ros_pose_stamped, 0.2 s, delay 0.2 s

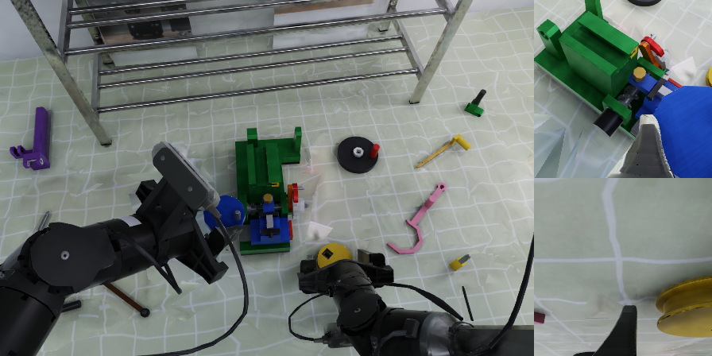R 278 -80 19, 64 -3 -77, 5 100 0, 78. L 303 90 199, 42 -61 -67, -83 -55 -1, 52. Camera 92 59 676, 47 -7 -88, -14 -99 0
right_pose: {position: {x: 0.2780, y: -0.0802, z: 0.0187}, orientation: {x: 0.023, y: 0.940, z: -0.009, w: 0.340}}
right_gripper: {position: 0.0775}
left_pose: {position: {x: 0.3032, y: 0.0897, z: 0.1991}, orientation: {x: 0.805, y: -0.435, z: 0.359, w: 0.186}}
left_gripper: {position: 0.0518}

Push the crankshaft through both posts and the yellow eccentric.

right_pose: {position: {x: 0.2787, y: -0.0809, z: 0.0179}, orientation: {x: 0.025, y: 0.940, z: -0.009, w: 0.340}}
right_gripper: {position: 0.0372}
left_pose: {position: {x: 0.3032, y: 0.0898, z: 0.1994}, orientation: {x: 0.804, y: -0.436, z: 0.359, w: 0.185}}
left_gripper: {position: 0.0107}
